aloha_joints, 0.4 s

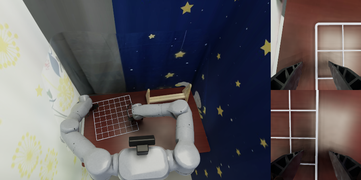R joints -11 -74 -28 -85 151 19 -54, 391 3 21, 12 3 -99, 18 -98 -1, 44. L joints 16 -44 19 -53 -122 43 18, 520 382 16, 22 3 -97, 18 -98 1, 44. Camera -111 34 1286, 54 -3 -84, -7 -100 -1
[0.288, -0.773, 0.340, -0.919, -2.131, 0.742, 0.320, 0.56, -0.186, -1.297, -0.482, -1.479, 2.636, 0.327, -0.938, 0.56]

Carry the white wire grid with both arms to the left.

[0.221, -0.723, 0.326, -1.029, -2.179, 0.799, 0.415, 0.57, -0.137, -1.287, -0.449, -1.552, 2.693, 0.313, -1.005, 0.58]
